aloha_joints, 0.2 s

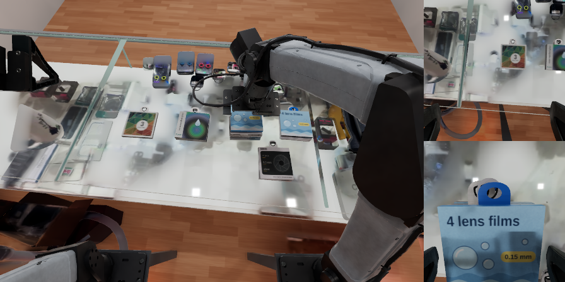R joints 23 115 88 -51 5 23, 396 -93 71, 21 1 -98, 0 -100 -1, 98. L joints 14 76 99 -84 6 12, 274 299 329, 50 2 -87, 0 -100 -2, 98. Camera 52 2 559, 46 1 -89, 2 -100 0
[0.237, 1.333, 1.735, -1.459, 0.098, 0.212, 1.00, 0.404, 2.015, 1.529, -0.885, 0.079, 0.407, 1.00]

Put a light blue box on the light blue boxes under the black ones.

[0.237, 1.333, 1.735, -1.459, 0.098, 0.212, 1.00, 0.401, 2.029, 1.528, -0.884, 0.068, 0.398, 1.00]
